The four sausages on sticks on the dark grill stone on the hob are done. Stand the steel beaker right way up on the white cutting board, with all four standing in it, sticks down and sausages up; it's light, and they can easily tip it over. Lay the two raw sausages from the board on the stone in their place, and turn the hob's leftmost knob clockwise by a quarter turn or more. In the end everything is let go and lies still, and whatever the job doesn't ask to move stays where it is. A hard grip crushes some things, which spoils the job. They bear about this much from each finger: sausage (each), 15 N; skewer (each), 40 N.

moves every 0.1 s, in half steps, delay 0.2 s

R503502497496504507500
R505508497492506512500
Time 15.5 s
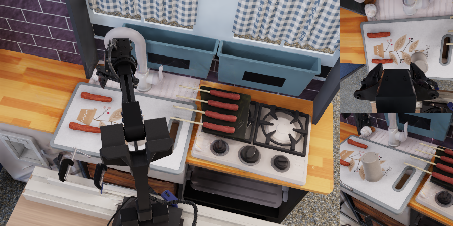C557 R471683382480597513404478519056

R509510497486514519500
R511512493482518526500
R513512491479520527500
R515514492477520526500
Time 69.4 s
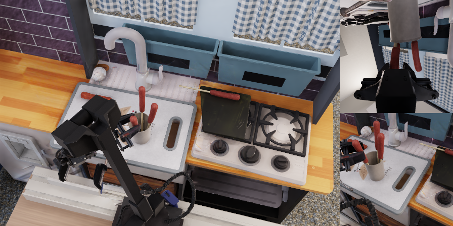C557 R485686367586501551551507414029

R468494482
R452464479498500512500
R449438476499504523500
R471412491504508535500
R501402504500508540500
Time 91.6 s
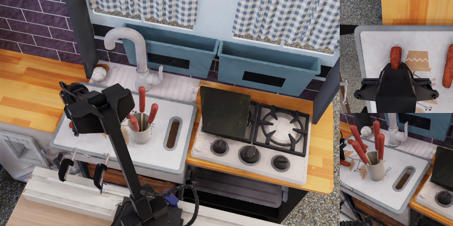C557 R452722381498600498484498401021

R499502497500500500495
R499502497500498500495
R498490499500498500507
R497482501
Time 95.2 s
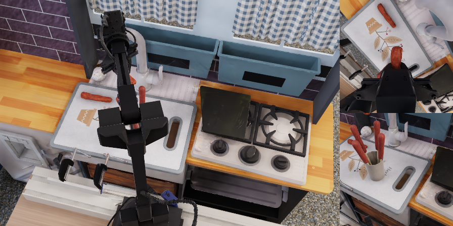C557 R481674389498600499427498431019

R572512503497524501500
R582514504498528499500
R561512504500522500500
R560518502498520499500
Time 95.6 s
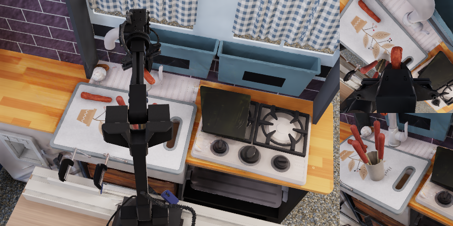C557 R493674389497600500418498443019

R570524503498524499500
R581526502500528500500
R560522502499520502500
R559528499497522501500
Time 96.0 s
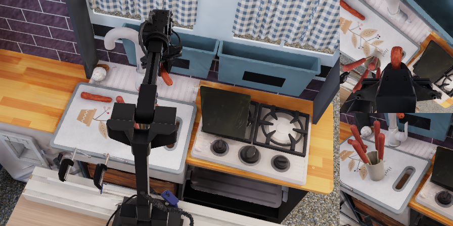C557 R504675389498600501411498455019

R567536500497524501500
R578540499500528500500
R559532497500522500500
R554534494497522501500
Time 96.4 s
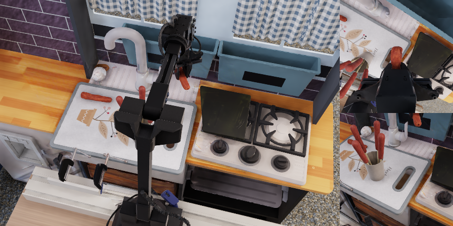C557 R515679389498600501405498468019

R562544494497526501500
R571550493497528501500
R552536493497520501500
R550538493499524502500
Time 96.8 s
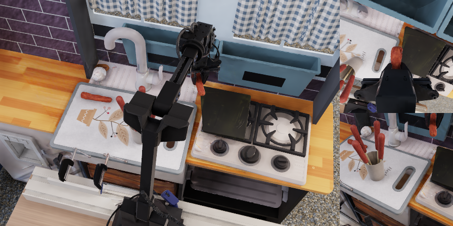C557 R525685389498600501402498483019

R558544495500532500500
R557542490497530501500
R557544490499528502500
R562546494500532500500
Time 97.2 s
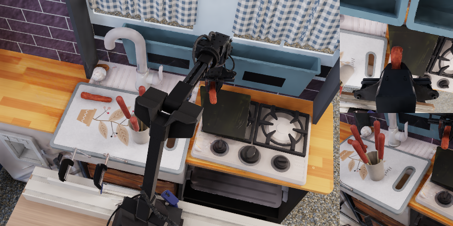C557 R533692388497600499400497500019

R561546494500522500500
R555544492500510500500
R544540493
R540538493
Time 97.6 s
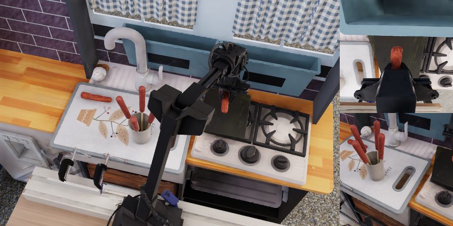C557 R541699387497600499401497515019

R525538493
R514536494
R508534494
R506530494
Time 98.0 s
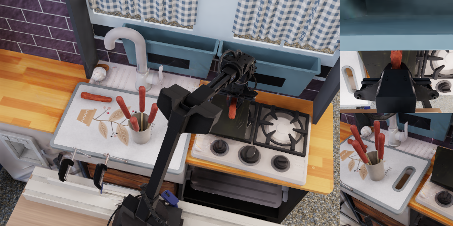C557 R547706387497600500402497518019

R505524491
R505524491
R505524491
R505522491
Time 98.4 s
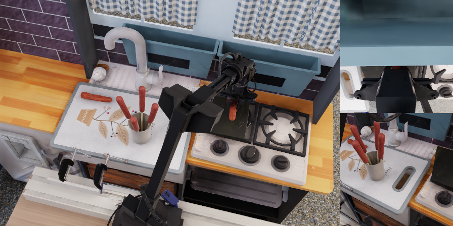C557 R548709387498600501402498518019

R505520491
R504522493
R502522492500500500514
R505522491500500500513
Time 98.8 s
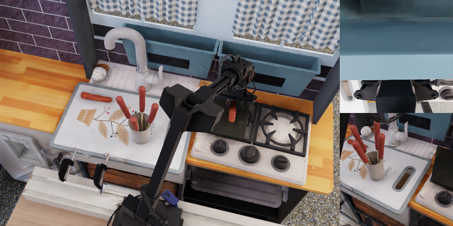C557 R548711387498600501402498518019

R504516493499500502508
R504512493
R505510491
R504510493
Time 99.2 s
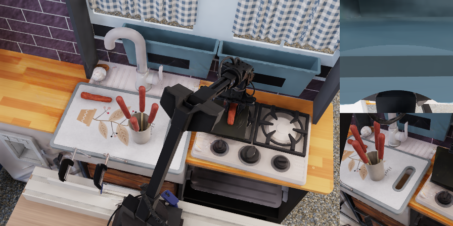C557 R548713387498600502402498518032

R504510493
R504510493
R504508493
R502506494
hold
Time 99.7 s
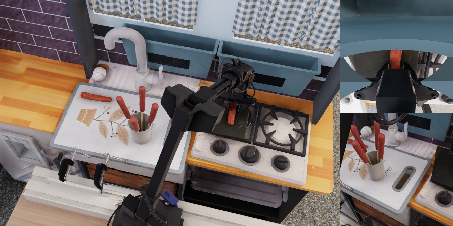C557 R548714387498600501402498518032

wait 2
R495484503
R488466505
R464460508500490500500
R441458513500482500500
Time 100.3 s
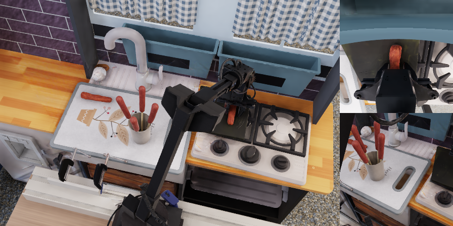C557 R548714386498600501402497518032

R433460515500480500500
R423472518500476500500
R419482517498472499500
R416488516498470499500
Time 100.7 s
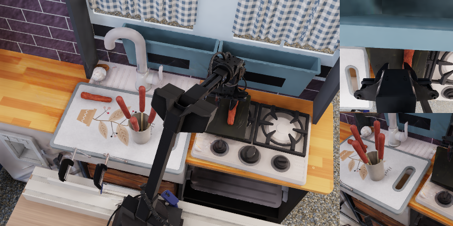C557 R540708388498600502401498510032

R440490511498480499500
R442494511500480500500
R431498512500476500500
R418498514500470500500
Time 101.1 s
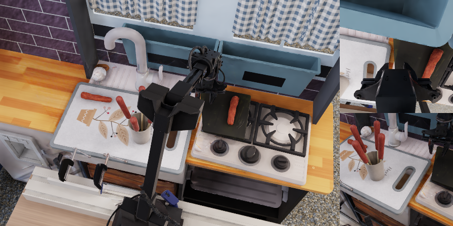C557 R528706390497600500400497495032

R441496513501478498500
R442498511501480498500
R433502513503476499500
R418504514501472498500
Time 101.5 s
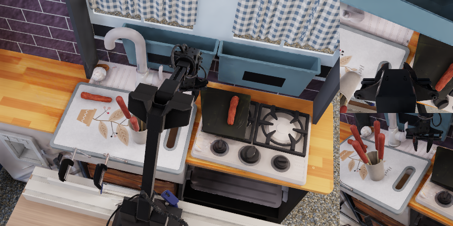C557 R517707392496600499402496481032

R440500511501478498500
R441502509500480500500
R431504512500476500500
R421506513503470499500
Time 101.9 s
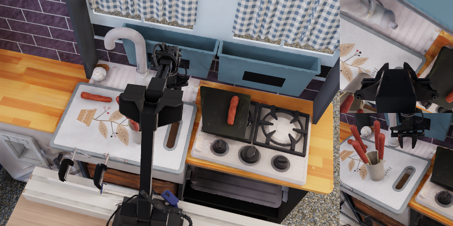C557 R506707394496600499405496468032

R440500513503478499500
R440504511501478498500
R433508513501474498500
R423506512500470500500
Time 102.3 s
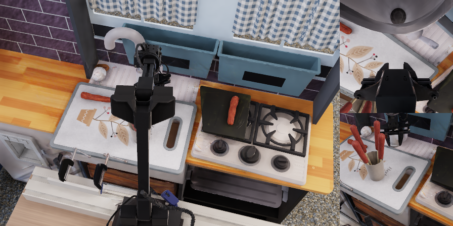C557 R495709396496600498411496455032

R420504515503466499500
R420508515503462499500
R441504509501472498500
R448504507501472498500
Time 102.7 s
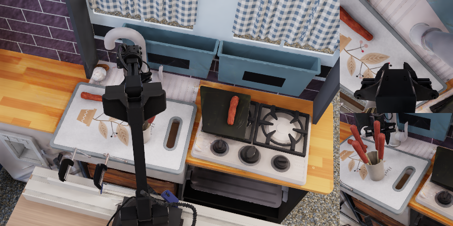C557 R484711398496600497419495442032

R442504511503462499500
R438506510501458498500
R439506508501458498500
R448504505501458498500
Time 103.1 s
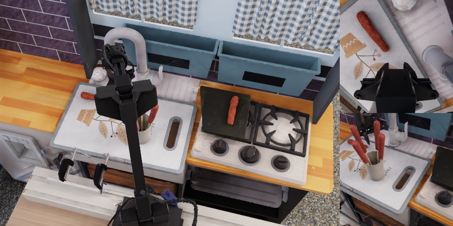C557 R473713401497600498437496423032

R455502503501458498500
R461500503499460497500
R463500503499460497500
R468502503501468498500
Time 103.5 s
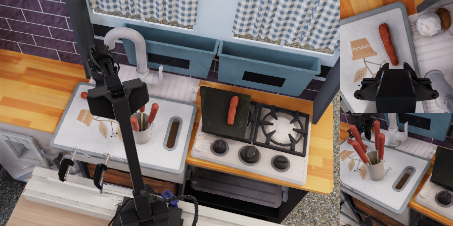C557 R465714404497600498461497408032

R472500502501476498500
R480496502501486498500
R481496500
R481496500
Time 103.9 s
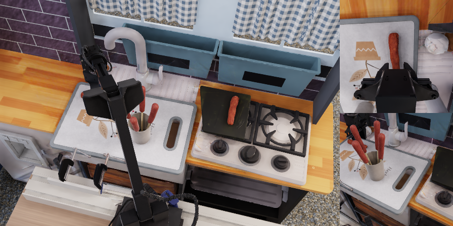C557 R461715405498600497479497402032

R483496501
R483498501
R483496501
R484496499
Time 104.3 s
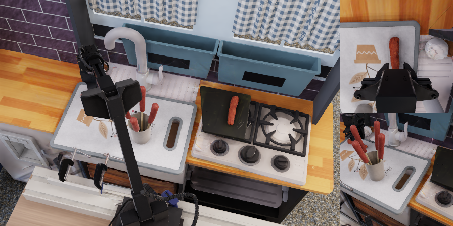C557 R459716406498600497481497402032

R482496499
R485494500
R490494499
R494494500
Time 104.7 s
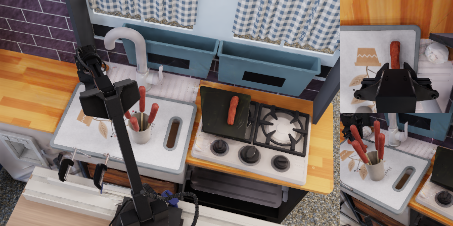C557 R457716406498600497483497402032

R494494500
R494494500
R494494498
R494496498
R496496499
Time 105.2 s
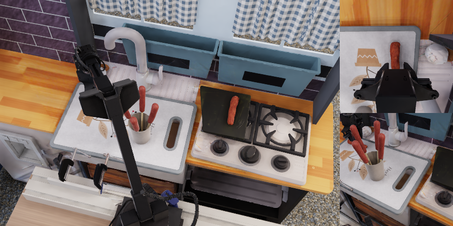C557 R457716406498600497483497401032

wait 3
R498512499
R499524497
R499532497
R499536497
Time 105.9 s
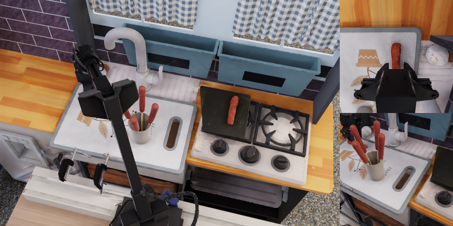C557 R456716406499600497483497401032

R499530497
R501526498
R501518496499500502495
R503510497499500502495
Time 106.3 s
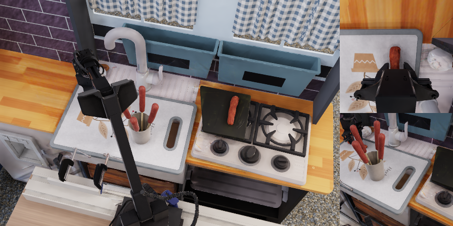C557 R456720407498600498483498401032

R501508496500500500494
R503506499500500500494
R503506499499500502494
R501506496499500502494
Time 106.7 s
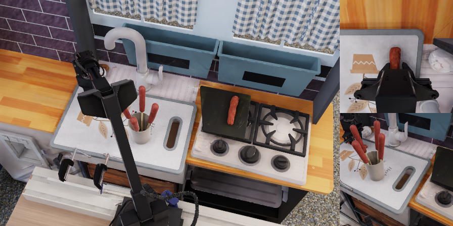C557 R456721407498600498483498401025

R503506497500500500494
R503502499500500500494
R500502500500500500495
R500500500500500500495
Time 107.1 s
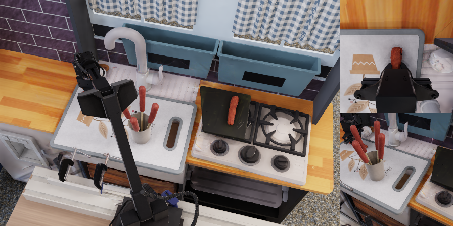C557 R456722406498600498483498401019

R500490500500500500507
R499482502
R499466502
R499452504
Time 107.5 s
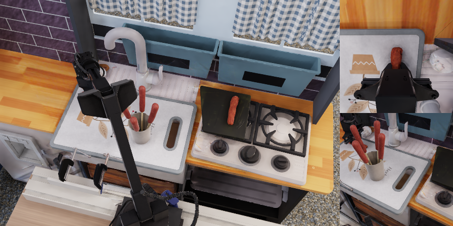C557 R456722406498600498483498401019

R498454506502500501500
R498460508
R498472508
R498484506
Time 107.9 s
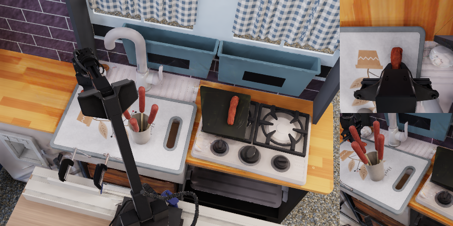C557 R456718405499600496483496402019

R499488504
R499490504
R499490504
R499490504
R499492504
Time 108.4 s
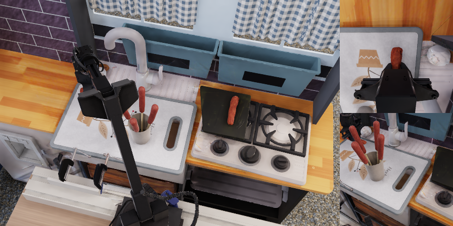C557 R456716406499600497483496401019

R499494502
hold
hold
hold
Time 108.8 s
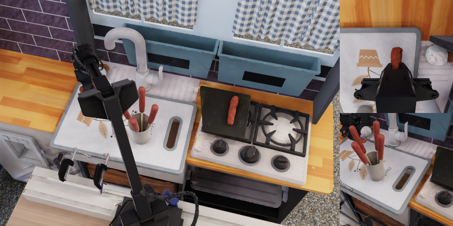C557 R456715406499600497483497401019

hold
R515492498500502500500
R531484495
R553482491500516500500
R571486488500526500500
R567494493500524500500
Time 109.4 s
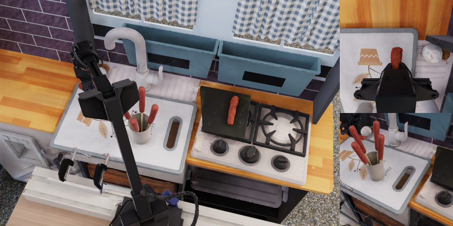C557 R457711406498600499482499402019

R567494493500526500500
R572494491499530502500
R563496492499528502500
R567496493502530501500
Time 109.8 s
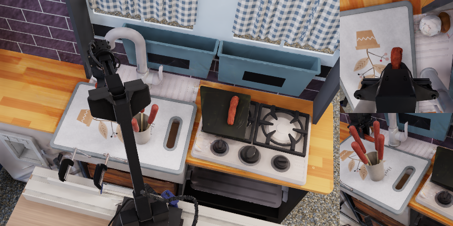C557 R469709403499600497468497405019

R572496491502532501500
R563498492500526500500
R568500492500528500500
R573500489500532500500
